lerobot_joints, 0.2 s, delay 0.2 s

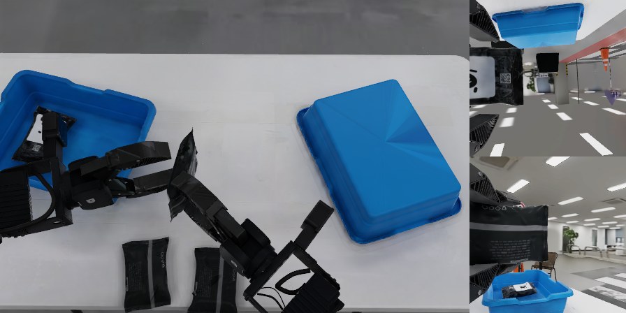R joints 12 -18 26 -116 -98 18 0, 398 74 224, 65 76 4, 5 2 -100, 75. L joints -16 42 -20 -87 118 60 -15, 438 83 228, 32 -95 1, -6 -1 100, 92. Camera 129 -21 845, 46 2 -89, 5 -100 0
{"right_j1.pos": 12.0, "right_j2.pos": -17.9, "right_j3.pos": 25.5, "right_j4.pos": -116.3, "right_j5.pos": -98.0, "right_j6.pos": 17.7, "right_j7.pos": 0.3, "right_grip.pos": 70, "left_j1.pos": -15.7, "left_j2.pos": 42.3, "left_j3.pos": -19.7, "left_j4.pos": -87.1, "left_j5.pos": 118.1, "left_j6.pos": 59.8, "left_j7.pos": -15.3, "left_grip.pos": 86}

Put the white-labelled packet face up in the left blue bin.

{"right_j1.pos": 9.8, "right_j2.pos": -19.1, "right_j3.pos": 28.8, "right_j4.pos": -115.7, "right_j5.pos": -98.8, "right_j6.pos": 14.5, "right_j7.pos": 0.8, "right_grip.pos": 32, "left_j1.pos": -14.7, "left_j2.pos": 41.5, "left_j3.pos": -19.8, "left_j4.pos": -88.3, "left_j5.pos": 118.2, "left_j6.pos": 58.7, "left_j7.pos": -14.8, "left_grip.pos": 86}
